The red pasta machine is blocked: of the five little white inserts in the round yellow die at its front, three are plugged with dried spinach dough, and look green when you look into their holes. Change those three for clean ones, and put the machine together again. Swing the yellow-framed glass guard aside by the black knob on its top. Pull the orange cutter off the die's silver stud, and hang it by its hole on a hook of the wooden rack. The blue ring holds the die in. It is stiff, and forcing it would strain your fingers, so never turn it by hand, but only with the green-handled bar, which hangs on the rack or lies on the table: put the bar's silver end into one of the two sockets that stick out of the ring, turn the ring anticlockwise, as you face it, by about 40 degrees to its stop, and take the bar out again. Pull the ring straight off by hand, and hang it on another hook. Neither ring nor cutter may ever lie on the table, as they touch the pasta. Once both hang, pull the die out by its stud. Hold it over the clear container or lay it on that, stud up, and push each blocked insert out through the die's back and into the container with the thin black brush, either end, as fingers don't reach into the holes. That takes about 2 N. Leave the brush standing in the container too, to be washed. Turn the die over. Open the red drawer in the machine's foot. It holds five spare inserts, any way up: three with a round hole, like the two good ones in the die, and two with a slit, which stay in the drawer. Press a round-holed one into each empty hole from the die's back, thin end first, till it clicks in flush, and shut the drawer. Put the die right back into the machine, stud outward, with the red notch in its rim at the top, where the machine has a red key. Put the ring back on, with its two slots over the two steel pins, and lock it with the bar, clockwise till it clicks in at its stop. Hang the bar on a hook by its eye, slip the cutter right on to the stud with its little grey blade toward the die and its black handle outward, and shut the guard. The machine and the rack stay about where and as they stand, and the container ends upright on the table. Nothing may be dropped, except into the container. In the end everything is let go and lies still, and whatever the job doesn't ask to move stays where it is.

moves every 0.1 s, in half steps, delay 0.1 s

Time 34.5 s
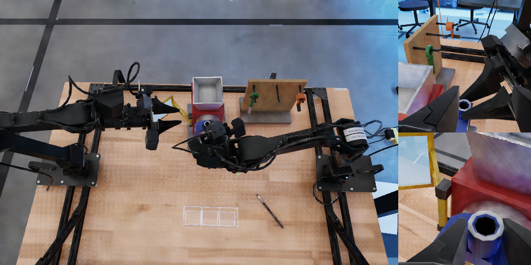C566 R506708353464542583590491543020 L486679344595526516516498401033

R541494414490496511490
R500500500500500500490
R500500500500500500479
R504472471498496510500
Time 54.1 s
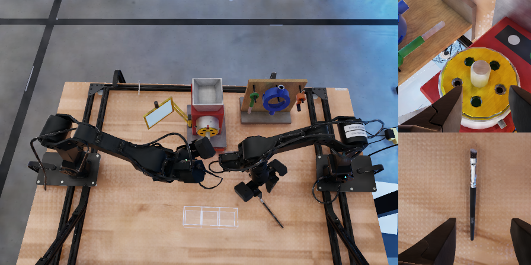C566 R556746304528587459583499555033 L502717342551551569429570500029

hold
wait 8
L511510513
L524518526
L527524534500498500500
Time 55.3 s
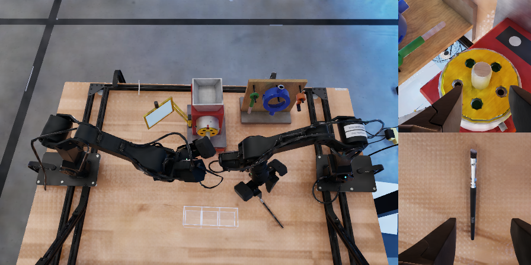C566 R555746304528587459583499555033 L503718343551551569430571499029

L525522533
L520516524
L514512515502500499500
L506506508
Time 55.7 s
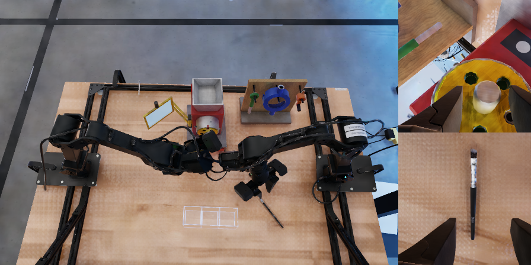C566 R555746304528587459583499555033 L507722349550551570429571499029

L501502502
L500502500
hold
L499500503500498500471
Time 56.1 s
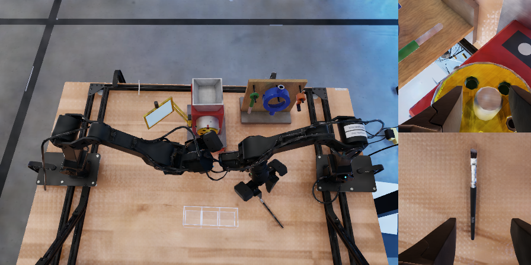C566 R555746304528587459583499555033 L508723349551551570429571500029

L499500503501500502471
L500502500501500502483
L500500500500500500484
L500498500499500498484
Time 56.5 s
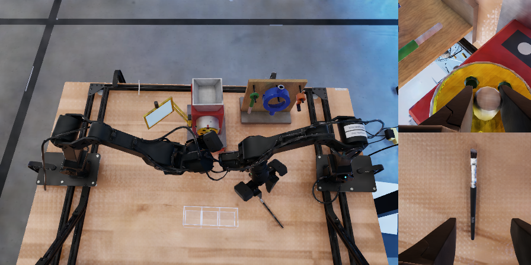C566 R555746304528587459583499555033 L508723349550551570429571500017

L500500500500500500484
L500500487
L500500471
L502500453
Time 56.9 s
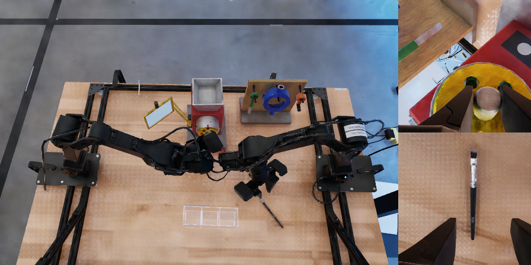C566 R555746304528587459583499555033 L508723348550551570429570500017

L500500445497500499490
L489500432471502505490
L480500416446506508490
L465498413427502509490
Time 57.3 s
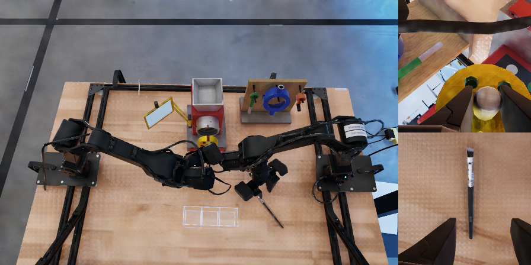C566 R556746304528587459584499555033 L507723336549560563428568492017

L457492414424496508490
L459490406419494503490
L460492399419492501490
L475494392419494497490
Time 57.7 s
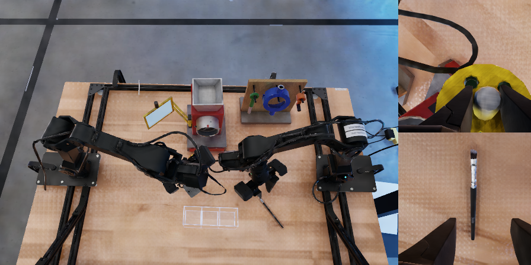C566 R555746304528587459584499555033 L499722318544586525426551456017

L484494388421494492490
L495502393423494488490
L500508402426494484490
L500512427437492488490
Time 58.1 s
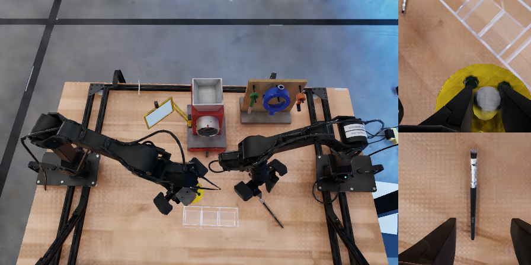C566 R555746304528587459584499555033 L496723297549585481432524431017

L496514444447492492490
L494510465465494497490
L492508479477496498490
L495502489488498499490
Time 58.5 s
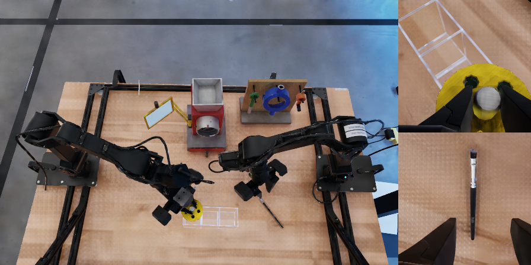C566 R555746304528587459584499555033 L495726287555573459438503422017

hold
L502494499
L502496499
L502496499
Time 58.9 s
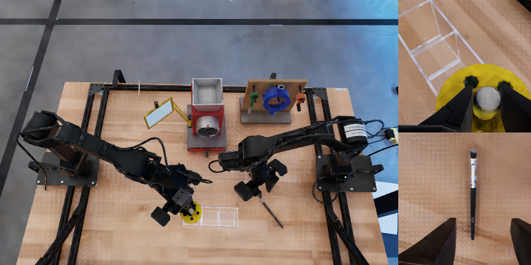C566 R555746304528587459584499555033 L494726286555571457438500421017

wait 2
L500508500
L502520499496500497490
L501524497
L499524498
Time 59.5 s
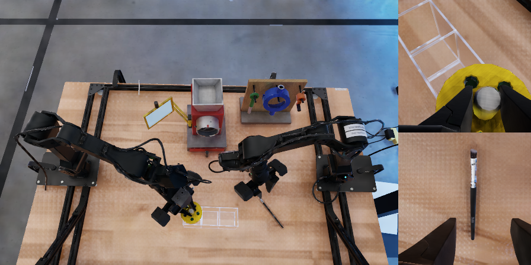C566 R555746304528587459584499555033 L495728286556570456438501422017

L500518500
L501516502
L500508500
L500506500
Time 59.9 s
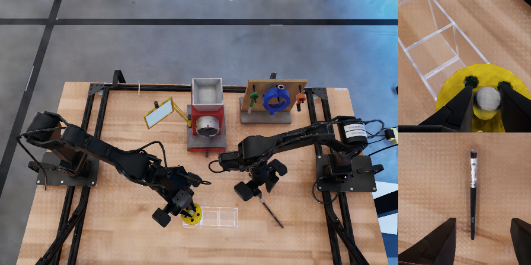C566 R555746304528587459583499555033 L495731286556570456438500422017

hold
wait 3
R504520489501498502493
R507540481501498502493
R510550475500498500495
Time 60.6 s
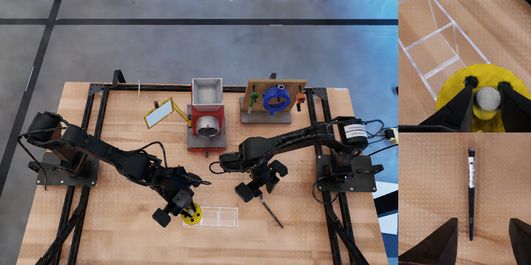C566 R556748303528587459583499556029 L495732286556570456438500422017

R512550474
R508538480
R506528484
R501512493
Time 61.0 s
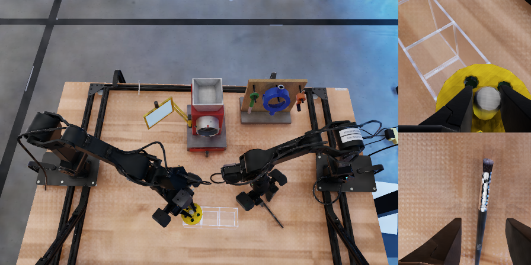C566 R558757299528587460583500556026 L495732286556570456438500422017

R504504498
R500500500
hold
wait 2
R500500500500498500474 L500500500500500500516
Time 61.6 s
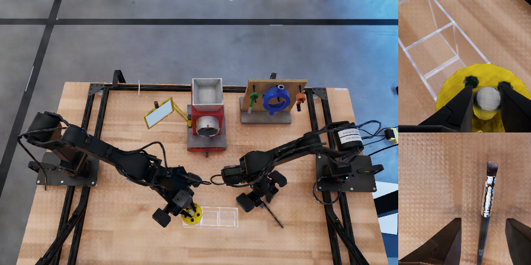C566 R558758298528587460583500556026 L495732286556570456438500422017

R500500500500498500474 L500500500500500500516
R500500500500500500486 L500498500500500500514
hold
hold
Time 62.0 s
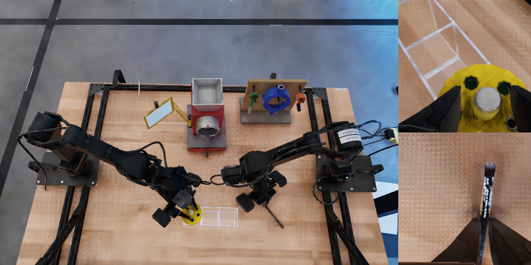C566 R558758298528587460583500556004 L495732286556570456438500422031

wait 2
R500474500
R500444500
R472422491507492514496 L485486510
R447416481512484530496 L470468521
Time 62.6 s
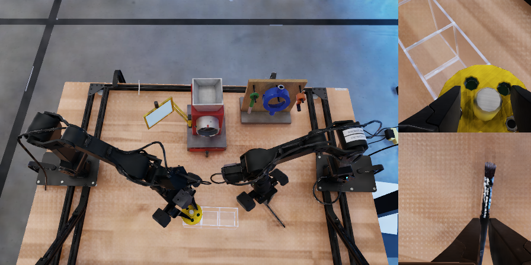C566 R557751298528587460582500557004 L494731286556570456438500422031

R427412473521476543496 L456474539489510490500
R417412471526474550496 L449484547479518479500
R414408468531472556496 L451502550469526468500
R415408470533472560496 L454510547465530464500
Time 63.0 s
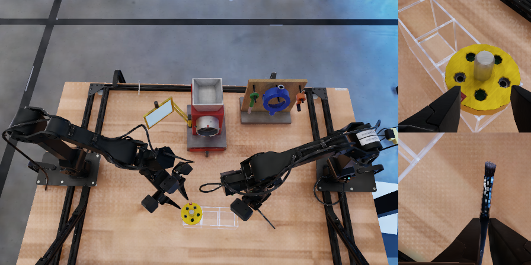C566 R543734292506597477569513571004 L486726294559559444432498426031

R412410474535470563496 L462512541467528467500
R411416476537472562496 L466510532474522473500
R409426477535472563496 L476508520482516482500
R406432479535472563496 L483506515488510488500
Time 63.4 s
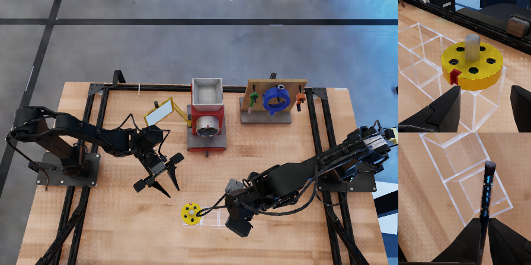C566 R525717287467594497545518588004 L479728301558532425421499439031

R400440481533470564496 L492504506494506496500
R397442480533470564496 L496504502
R408450489530472559496
R421454492529474555496
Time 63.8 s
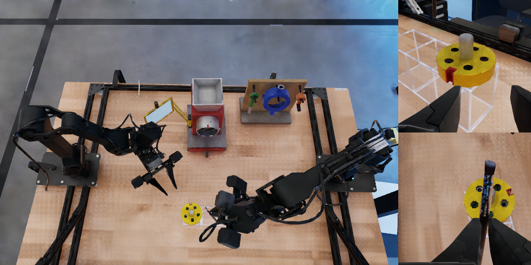C566 R505706283429571505517511598004 L478728302556527421419499442031

R445492497521482539496
R467522500515490526496
R486536502505498511496
R495532503
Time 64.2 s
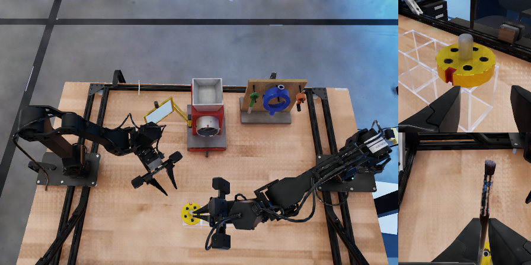C566 R495706282414551503504500600004 L478728302556527421419499442031

R500516500
R500506500
hold
hold
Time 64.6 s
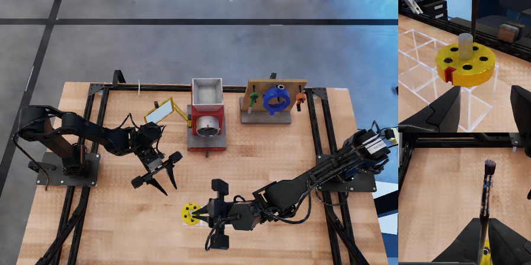C566 R495709282414550503504500600004 L478728302556527421419499442031

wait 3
R498508501499500503496
R498516501
R498522501
R500522500
R500522500
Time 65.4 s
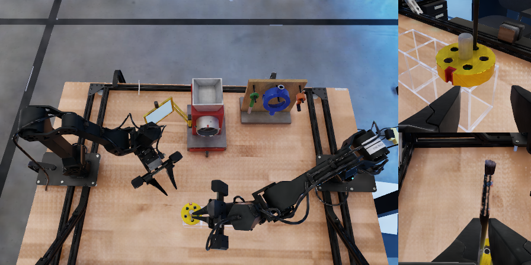C566 R495712282413549503504501600004 L478728302556527421419499442031

R499520498
R500512500
R500500500
R500476500
